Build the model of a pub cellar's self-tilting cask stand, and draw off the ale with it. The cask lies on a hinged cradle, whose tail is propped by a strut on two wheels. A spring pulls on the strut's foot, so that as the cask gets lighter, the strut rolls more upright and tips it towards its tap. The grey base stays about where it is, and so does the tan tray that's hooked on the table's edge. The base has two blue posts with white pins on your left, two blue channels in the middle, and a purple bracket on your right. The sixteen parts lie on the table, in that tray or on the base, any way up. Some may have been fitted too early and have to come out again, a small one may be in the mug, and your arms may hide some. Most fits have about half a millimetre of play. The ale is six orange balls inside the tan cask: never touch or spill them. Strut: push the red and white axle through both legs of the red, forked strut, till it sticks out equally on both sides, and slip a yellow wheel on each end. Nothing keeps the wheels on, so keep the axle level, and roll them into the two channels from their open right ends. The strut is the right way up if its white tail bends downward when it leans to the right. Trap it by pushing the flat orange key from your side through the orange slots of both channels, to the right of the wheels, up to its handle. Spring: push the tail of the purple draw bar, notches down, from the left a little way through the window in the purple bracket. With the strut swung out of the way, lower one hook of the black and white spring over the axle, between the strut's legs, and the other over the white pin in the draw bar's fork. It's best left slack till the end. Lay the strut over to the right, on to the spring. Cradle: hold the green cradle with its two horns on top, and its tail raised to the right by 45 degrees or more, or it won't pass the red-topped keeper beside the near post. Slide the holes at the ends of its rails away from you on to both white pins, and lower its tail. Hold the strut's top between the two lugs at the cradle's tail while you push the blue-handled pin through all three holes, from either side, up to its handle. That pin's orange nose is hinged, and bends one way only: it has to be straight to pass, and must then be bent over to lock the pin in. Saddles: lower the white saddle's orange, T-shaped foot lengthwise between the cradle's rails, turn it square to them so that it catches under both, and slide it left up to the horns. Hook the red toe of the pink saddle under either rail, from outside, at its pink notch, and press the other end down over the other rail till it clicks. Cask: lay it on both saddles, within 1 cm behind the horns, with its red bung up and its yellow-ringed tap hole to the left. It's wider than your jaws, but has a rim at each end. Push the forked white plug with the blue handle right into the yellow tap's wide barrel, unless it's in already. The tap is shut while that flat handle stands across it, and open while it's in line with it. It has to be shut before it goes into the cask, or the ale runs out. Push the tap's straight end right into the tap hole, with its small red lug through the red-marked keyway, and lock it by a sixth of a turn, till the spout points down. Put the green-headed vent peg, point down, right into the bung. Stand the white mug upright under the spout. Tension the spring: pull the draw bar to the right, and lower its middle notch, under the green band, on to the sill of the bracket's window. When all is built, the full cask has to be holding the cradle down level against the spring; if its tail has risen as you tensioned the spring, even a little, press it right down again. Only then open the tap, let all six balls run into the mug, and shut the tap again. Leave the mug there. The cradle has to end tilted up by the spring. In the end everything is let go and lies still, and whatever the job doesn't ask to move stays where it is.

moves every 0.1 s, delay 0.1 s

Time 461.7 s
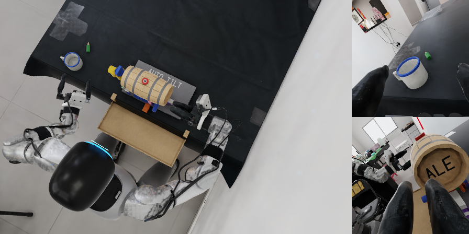C579 R500765313410506543539556573015e522747254 L414782344504508600590543493077e382750277

L492506507489488486500
L493506508489488485500
Re502495501 L494506509489488485500
Re502494501 L494507509489489486500
L495507510489489486500
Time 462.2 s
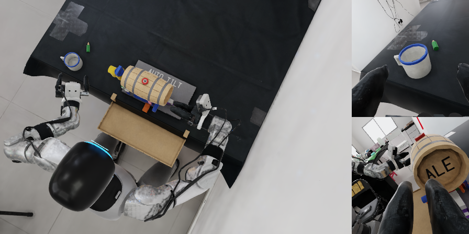C579 R500765313410506543539555574015e522746254 L410785347490525596597524504077e383751278

L495508511489489486500e506507502
L495508512489489485500e507508503
L496508512490489486500
L497504509493493491500
L499505507495495493500
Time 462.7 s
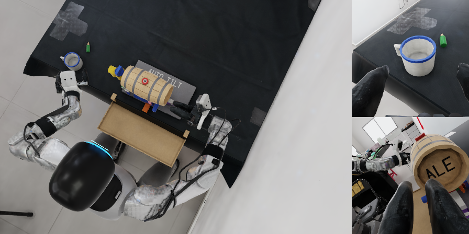C579 R499765313410506543539556574015e522745254 L408788352482541589598507517077e386753280

L500504507496496495500
L501503509497496495500
L501504507497497496500
L500503505498497496500
L501502505498497496500
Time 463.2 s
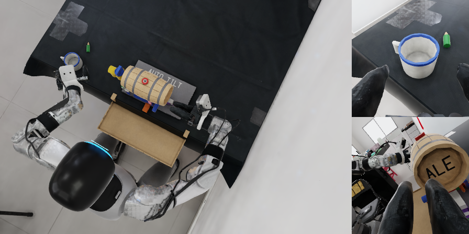C579 R499765313410506543539556573015e523745254 L408790355479547586598503522077e387755283

L502502506498497496500
L502502506498498496500
L501501503499498497500
L501500502
L503498501
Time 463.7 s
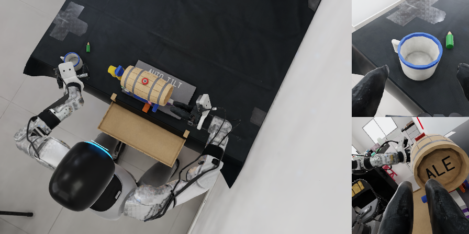C579 R500765313410506543539556574015e523745254 L408791357478550584597501525077e388755284

L503498501
L503498501
L503498501
L503498501
L502498501
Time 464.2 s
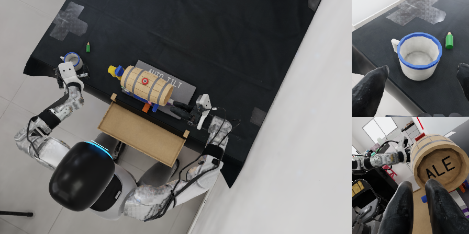C579 R500765313410506543539556574015e523745254 L408791357478550584597500525077e389755284

hold
hold
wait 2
L498504505
L497508509500499501500
L495511511499498501500
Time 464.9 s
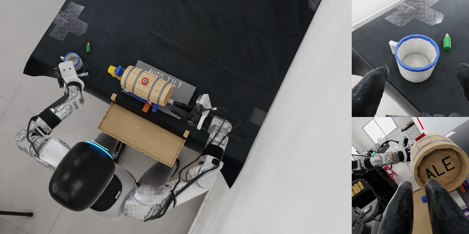C579 R500765313410506543539556574015e523745254 L408791359479550584597499525077e389756285

L495510509
L495509507499498501500
L496506503
L497505503
L498504503
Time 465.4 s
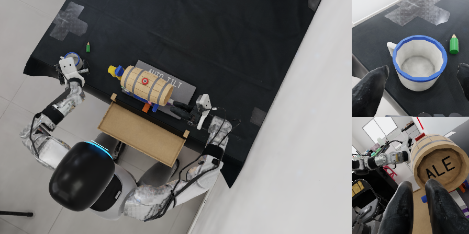C579 R500765313410506543539556574015e523745254 L407794361477551583596499528077e392757287

L498505504
L498505504500499501500
L497504504
L498504503
L498502502500500501460
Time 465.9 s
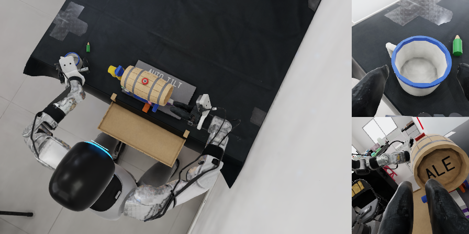C579 R500765313410506543539556574015e523745254 L406796363475551583596499529077e393758288

L499501501500500501460
L500500500500500501460
L500500500500500501460
L500500500500500501460
L500500500500500501460
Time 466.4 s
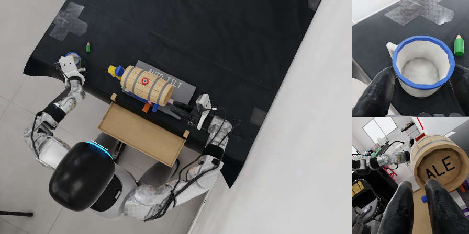C579 R500765313410506543539556574015e523745254 L406796363475551583596499529058e393758288

hold
hold
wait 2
L500495500
L500489500
L500478501
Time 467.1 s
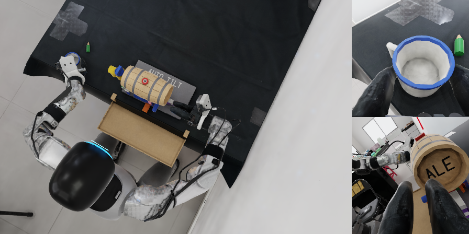C579 R500765313410506543539556574015e523745254 L406795363475551582596501529058e393757288

L500469501
L500476501
L501487501
L500496501
L499497501
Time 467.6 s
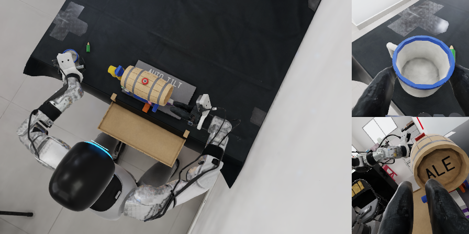C579 R500765313410506543539556574015e523745254 L406788363475551582596501528058e390754289

L499497501
L499497501
L499497501
L499498501
hold
hold
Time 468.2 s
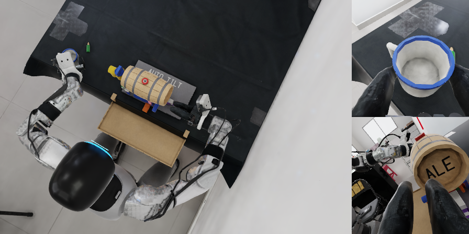C579 R500765313410506543539556574015e523745254 L406787363475551583596500529058e390754289

hold
L505501498500507500490
L511502497500514500490
L516502496500520500490
L519502496500521500490
L519502496500521500490
L519502496500521500490
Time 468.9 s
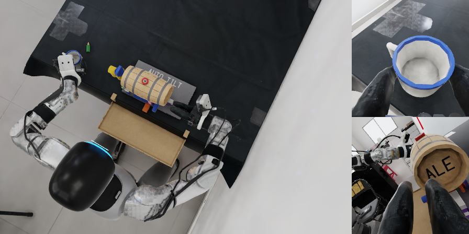C579 R500765313410506543539556574015e523745254 L411788362496551586600500505058e386751287

L518503495500521500490
L518503495500521500490
L517503495500520500490
L515503495500520500490
L514504494500520501490
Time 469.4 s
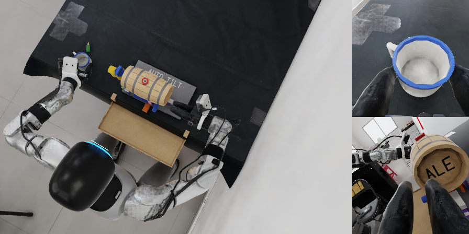C579 R500765313410506543539556574015e523745254 L419789360523550583597499474058e384747287

L514504494500520501490
L514505494500520501490
L514505495500520500490
L514504495500520500490
L514504495500520501490
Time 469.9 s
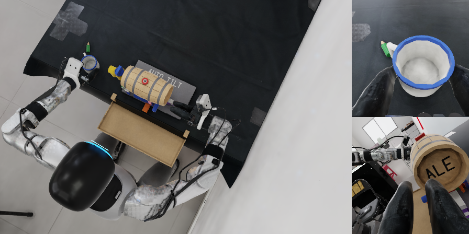C579 R500765313410506543539556574015e523745254 L426790358547550573584499446058e383745289

L514504494500520501490
L513504494500520501490
L512505494499520501490
L512505495499519501490
L507504496499512501490
